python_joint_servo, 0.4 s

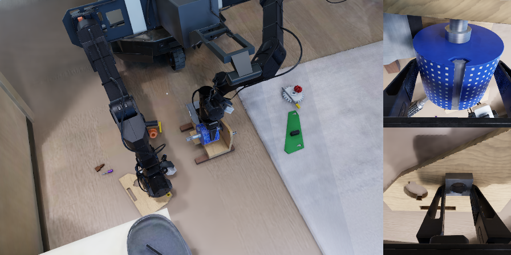R joints 5 105 -89 -1 -14 -102, 386 -329 26, 4 -18 -98, 98 22 0, 29. L joints -56 127 -83 -37 53 -97, 278 -40 104, 26 -5 -96, 97 1 26, 84. Camera 806 -337 1129, -47 20 -86, 39 92 0
right.servo_j([0.086, 1.827, -1.553, -0.025, -0.252, -1.783])
right.gripper.move(0.029)
left.servo_j([-0.980, 2.216, -1.454, -0.651, 0.926, -1.687])
left.gripper.move(0.084)

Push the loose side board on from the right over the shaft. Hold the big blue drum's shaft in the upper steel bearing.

right.gripper.move(0.017)
left.servo_j([-0.969, 2.194, -1.409, -0.674, 0.918, -1.687])
left.gripper.move(0.072)
